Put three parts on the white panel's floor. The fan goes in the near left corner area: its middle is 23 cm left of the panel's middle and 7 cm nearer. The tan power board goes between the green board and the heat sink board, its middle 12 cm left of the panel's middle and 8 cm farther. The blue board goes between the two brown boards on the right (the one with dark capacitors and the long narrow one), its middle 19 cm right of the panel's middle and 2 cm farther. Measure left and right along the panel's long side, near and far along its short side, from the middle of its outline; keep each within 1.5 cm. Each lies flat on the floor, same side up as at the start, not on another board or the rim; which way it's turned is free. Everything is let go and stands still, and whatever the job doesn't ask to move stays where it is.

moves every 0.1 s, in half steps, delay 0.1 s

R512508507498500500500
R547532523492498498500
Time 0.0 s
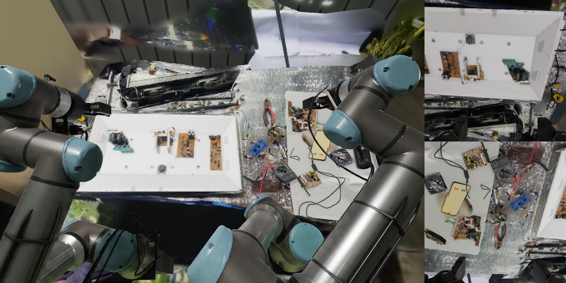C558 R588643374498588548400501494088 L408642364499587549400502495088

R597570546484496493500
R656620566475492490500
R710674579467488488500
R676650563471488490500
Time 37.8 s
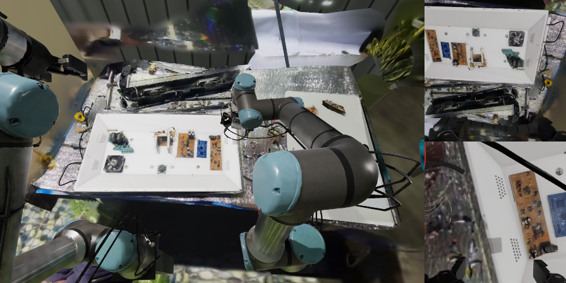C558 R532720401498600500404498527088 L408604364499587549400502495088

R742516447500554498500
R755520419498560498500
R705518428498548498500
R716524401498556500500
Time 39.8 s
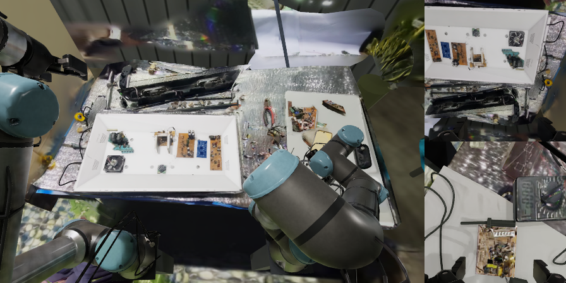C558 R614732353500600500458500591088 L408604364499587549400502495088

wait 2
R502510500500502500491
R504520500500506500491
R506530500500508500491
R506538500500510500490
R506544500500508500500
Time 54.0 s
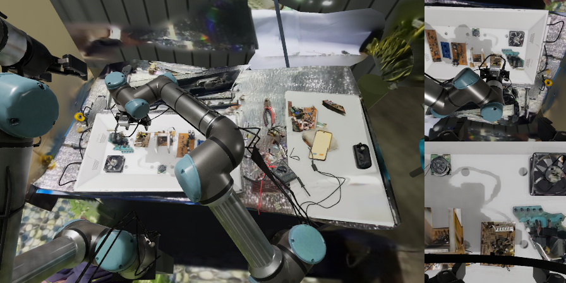C558 R411724406498600500400498502087 L408604364499587549400502495088

R498478500
R498488500
R498494500
hold
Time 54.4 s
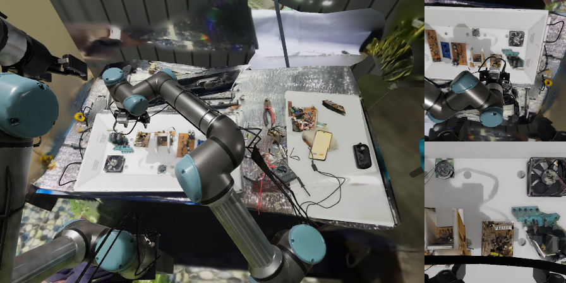C558 R411720406498600500400498502087 L408604364499587549400502495088

hold
R500504500
R500506498
R500506500
R500506498
R500504498
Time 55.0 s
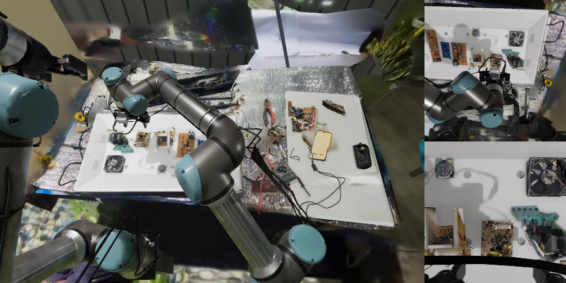C558 R411720406498600500400498502087 L408604364499587549400502495088

hold
hold
hold
hold
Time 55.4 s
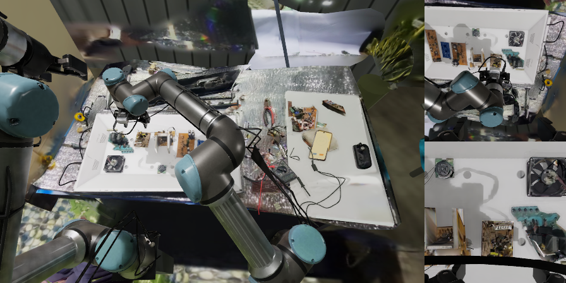C558 R411720406498600500400498502087 L408604364499587549400502495088

hold
hold
hold
hold
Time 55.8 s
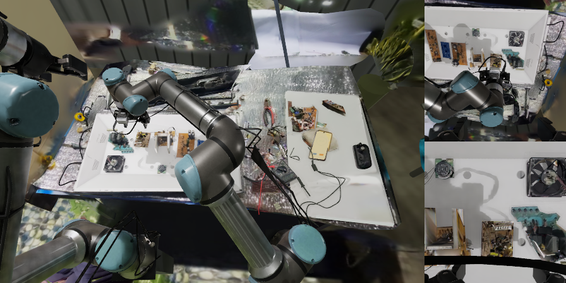C558 R411720406498600500400498502087 L408604364499587549400502495088

hold
hold
hold
hold
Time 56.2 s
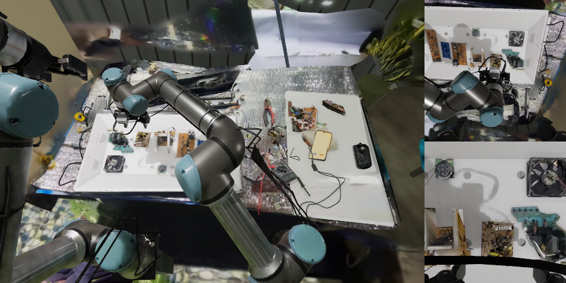C558 R411720406498600500400498502087 L408604364499587549400502495088

hold
hold
hold
hold
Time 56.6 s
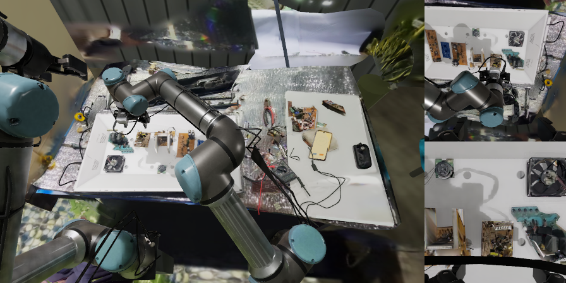C558 R411720406498600500400498502087 L408604364499587549400502495088

done
